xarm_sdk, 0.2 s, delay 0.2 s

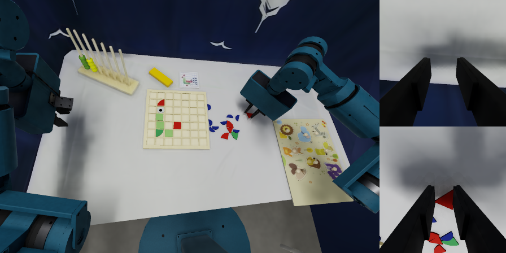R 510 -193 23, 1 -2 -100, -77 -64 0, 20. L 488 385 109, 0 0 -100, -100 1 0, 29. Camera 255 131 583, 35 -16 -92, -12 -99 12
right.set_servo_cartesian([509.7, -193.0, 22.5, 180.0, -1.1, -50.2])
right.set_gripper_position(237)
left.set_servo_cartesian([487.5, 384.8, 108.6, -179.9, 0.3, -90.5])
left.set_gripper_position(341)

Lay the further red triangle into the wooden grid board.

right.set_servo_cartesian([510.7, -192.8, 45.9, 179.9, -1.0, -50.3])
right.set_gripper_position(209)
left.set_gripper_position(343)
